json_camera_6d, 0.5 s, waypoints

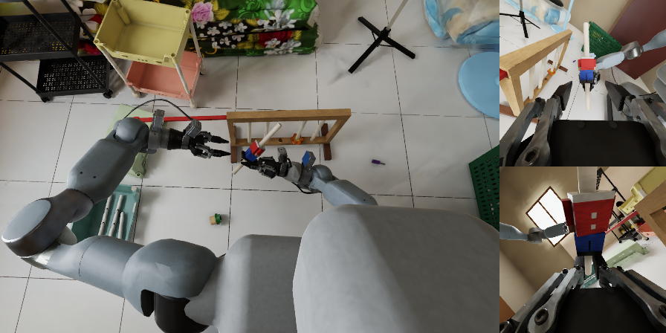R -20 -16 950, -96 -19 -21, -6 -60 79, 15. L -76 -63 897, 94 12 31, 15 68 -72, 61. Camera 1201, 0 -28 -96
{"right": {"position": [-0.020, -0.016, 0.950], "rotation": [0.276, -0.774, -0.570, -0.056, -0.605, 0.795], "gripper": 0.015}, "left": {"position": [-0.076, -0.063, 0.897], "rotation": [0.301, -0.721, -0.625, 0.149, 0.682, -0.715], "gripper": 0.061}}

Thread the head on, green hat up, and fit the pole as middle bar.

{"right": {"position": [-0.020, -0.016, 0.950], "rotation": [0.276, -0.775, -0.569, -0.056, -0.604, 0.795], "gripper": 0.000}, "left": {"position": [-0.099, -0.021, 0.930], "rotation": [0.393, -0.673, -0.627, 0.201, 0.728, -0.655], "gripper": 0.060}}
